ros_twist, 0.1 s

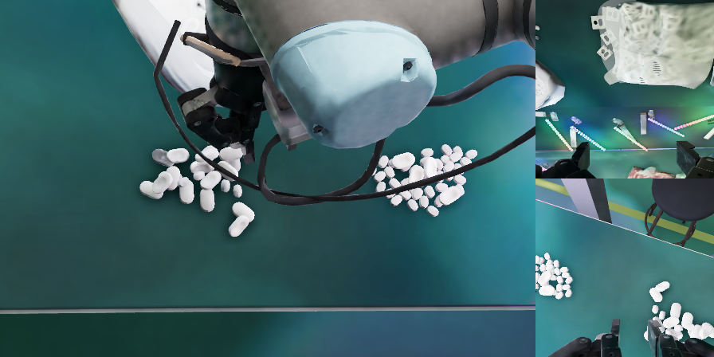R 333 -23 57, -21 -10 -97, -35 94 -2, 33. L 371 362 418, 47 0 -88, -1 100 0, 87. Camera 96 41 790, 27 -8 -96, 0 -100 9

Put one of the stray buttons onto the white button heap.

right_twist: {linear: {x: -0.019, y: 0.019, z: -0.025}, angular: {x: -0.05, y: 0.12, z: 0.16}}
right_gripper: {position: 0.032}
left_twist: {linear: {x: 0.000, y: 0.000, z: 0.000}, angular: {x: 0.00, y: 0.00, z: 0.00}}
left_gripper: {position: 0.087}
